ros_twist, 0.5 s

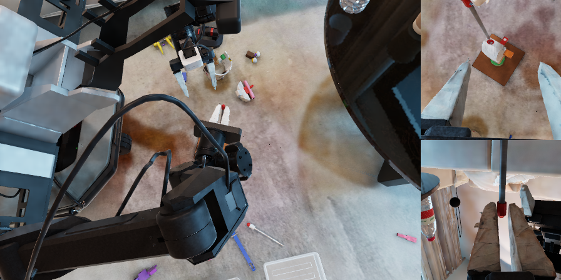R 327 -1 344, 21 94 -28, -98 22 0, 9. L 269 69 339, 28 -61 -74, -95 -31 -11, 69. Camera 298 -308 987, 0 33 -94, 100 0 0

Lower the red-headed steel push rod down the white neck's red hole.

right_twist: {linear: {x: 0.001, y: 0.001, z: 0.000}, angular: {x: 0.04, y: -0.01, z: 0.00}}
right_gripper: {position: 0.000}
left_twist: {linear: {x: 0.000, y: 0.000, z: 0.000}, angular: {x: 0.00, y: 0.00, z: 0.00}}
left_gripper: {position: 0.070}
